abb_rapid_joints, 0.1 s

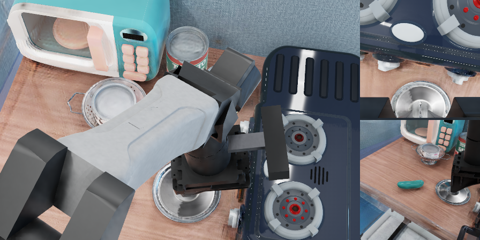R joints -21 104 70 -51 8 54, 300 -102 22, 4 -16 -99, -97 -25 0, 23. Camera -11 -161 793, 47 10 -88, 21 -98 0
MoveAbsJ [-21.1,103.6,69.8,-50.8,7.8,54.3], vmax, fine, tool0;
g_MoveTo 23.1;

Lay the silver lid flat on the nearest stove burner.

MoveAbsJ [-21.1,103.6,69.6,-50.3,8.2,54.2], vmax, fine, tool0;
g_MoveTo 22.0;
